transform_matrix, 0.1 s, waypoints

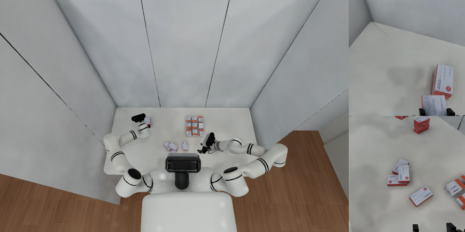R 290 -149 158, 26 48 -84, 88 -47 0, 49. L 478 274 115, 47 18 -87, 33 -94 -1, 36. Camera -159 16 1396, 50 2 -87, -1 -100 -2
right matrix: 0.396 0.881 0.258 0.290 0.737 -0.473 0.482 -0.149 0.547 -0.001 -0.837 0.158; gripper: 0.049
left matrix: 0.819 0.334 0.466 0.478 0.284 -0.942 0.177 0.274 0.498 -0.013 -0.867 0.115; gripper: 0.036

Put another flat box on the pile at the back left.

right matrix: 0.408 0.873 0.266 0.290 0.733 -0.487 0.474 -0.149 0.544 0.002 -0.839 0.159; gripper: 0.050
left matrix: 0.828 0.290 0.479 0.524 0.251 -0.957 0.145 0.264 0.501 0.000 -0.865 0.115; gripper: 0.021
